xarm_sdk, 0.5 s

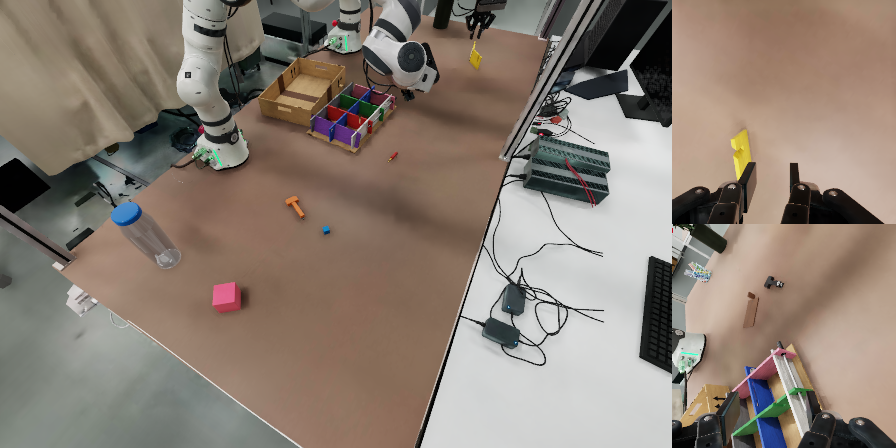R 543 -124 256, -25 72 -64, 65 -36 -66, 60. L 656 604 170, 4 -1 -100, -85 -53 -3, 32. Camera 852 -1152 858, -30 50 -81, 88 48 -2
right.set_servo_cartesian([542.6, -123.9, 256.0, -134.1, -22.4, 39.6])
right.set_gripper_position(577)
left.set_servo_cartesian([656.2, 604.1, 169.6, -178.1, -1.5, -57.9])
left.set_gripper_position(310)

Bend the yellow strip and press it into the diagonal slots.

right.set_servo_cartesian([542.6, -123.8, 256.1, -134.1, -22.4, 39.6])
right.set_gripper_position(579)
left.set_servo_cartesian([686.0, 675.6, 120.0, -179.9, 0.0, -50.7])
left.set_gripper_position(309)
